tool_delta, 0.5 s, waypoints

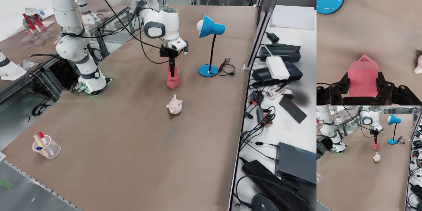R 18 635 849, -1 100 -1, -6 -1 -100, 51. Camera 745, -9 74 67, 99 12 0

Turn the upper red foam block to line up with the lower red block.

R500500500501500542460
